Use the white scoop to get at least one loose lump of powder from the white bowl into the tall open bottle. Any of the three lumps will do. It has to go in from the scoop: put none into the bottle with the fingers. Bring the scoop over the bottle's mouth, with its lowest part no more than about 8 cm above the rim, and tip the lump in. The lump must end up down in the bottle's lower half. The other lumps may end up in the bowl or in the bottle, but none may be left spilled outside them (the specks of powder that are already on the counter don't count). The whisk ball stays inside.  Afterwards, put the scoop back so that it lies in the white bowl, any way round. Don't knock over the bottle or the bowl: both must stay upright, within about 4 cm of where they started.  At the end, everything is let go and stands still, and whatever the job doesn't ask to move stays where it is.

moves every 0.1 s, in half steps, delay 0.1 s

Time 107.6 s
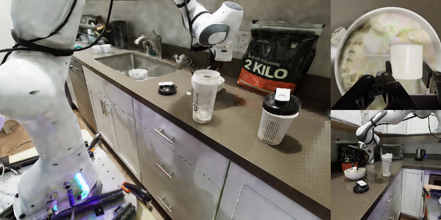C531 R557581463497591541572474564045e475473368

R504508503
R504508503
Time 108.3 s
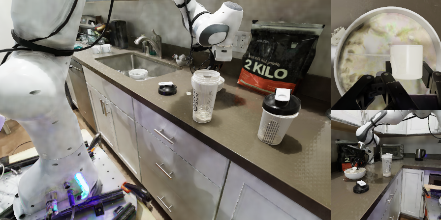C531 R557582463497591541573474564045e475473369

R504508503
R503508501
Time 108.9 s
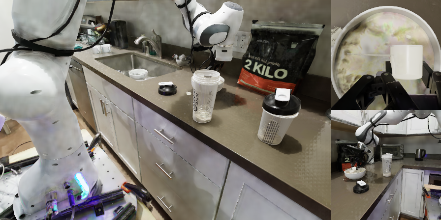C531 R558582464498591541574474563045e476473369

R496508497
R495508496
R495508496
R495506496497498504520
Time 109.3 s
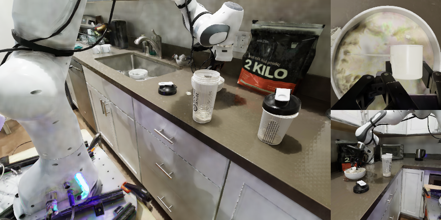C531 R558582464498591541574474562045e476474369

R495504496497498504520
R495502496499500503520
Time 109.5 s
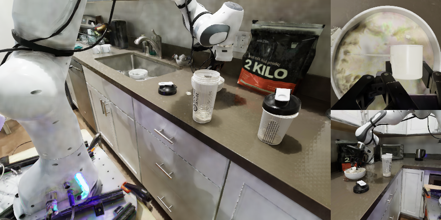C531 R558582464497591541574474563048e476474369

R496498497499500503513
R496488497
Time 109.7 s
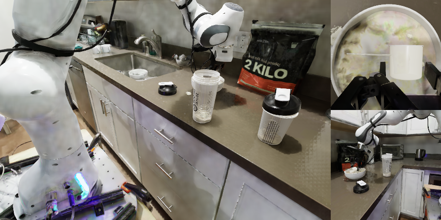C531 R558582463497592540574475563063e476474369

R497480495502500499500
R495462487505500497500
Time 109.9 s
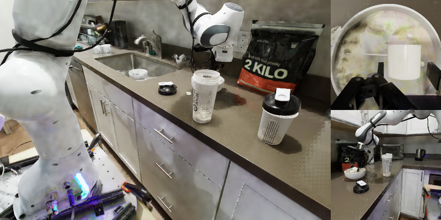C531 R558582463497592540574475563065e476474369

R491444478508500494500
R481424465508500494510
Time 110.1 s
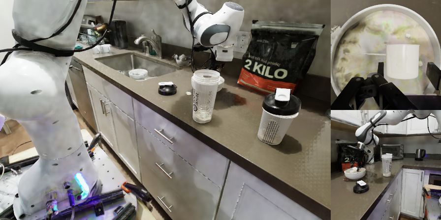C531 R559581464498591541574474562065e476473369

R469412453510498493510
R453410446506498494519
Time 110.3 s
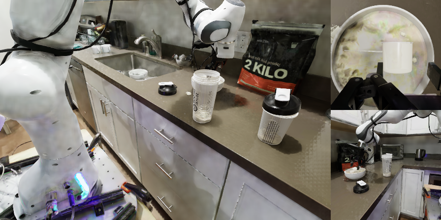C531 R559577462500591542574472561071e474471368

R440412441505496497510
R439432449502496499512
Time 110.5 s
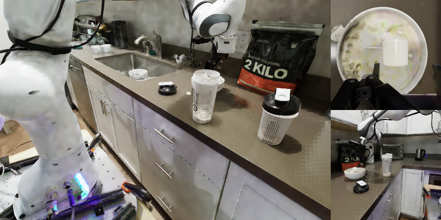C531 R559571460502590543573470561080e470468365

R444448457
R455470467
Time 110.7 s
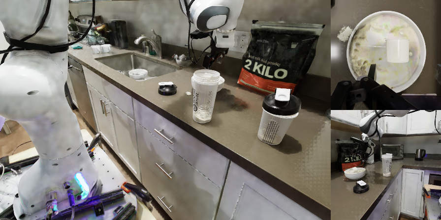C531 R556565457502590543573469561087e465465363

R466484477
R473494483
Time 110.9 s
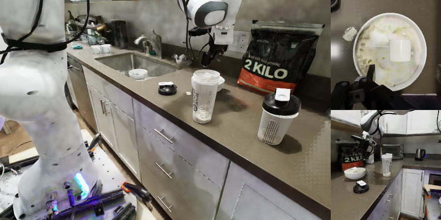C531 R554563455503590543573469561088e463463362

R475496486504496503500
R477494487504496503500
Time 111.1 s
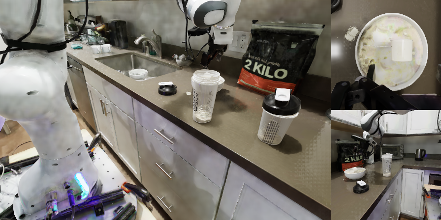C531 R554563455502590542573469561088e462463362

R478492489504496503500
R479490491
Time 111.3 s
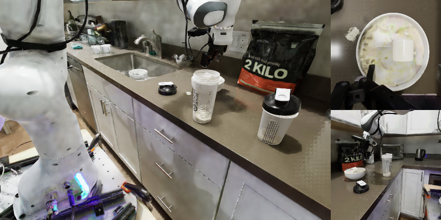C531 R554564455502591542573470561088e462463362

R479490491
R479490491
R479490491
R479490491
R481490490
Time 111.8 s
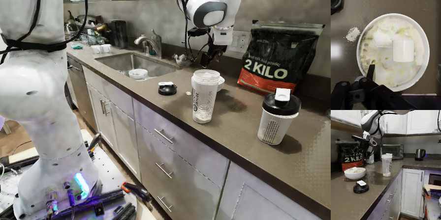C531 R553564455502590543573469561088e462463362

R486492491
R490496494
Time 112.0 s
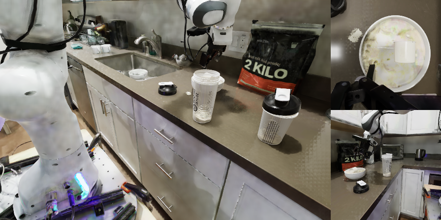C531 R552563454501590544572469562088e461462361

R495498498
hold
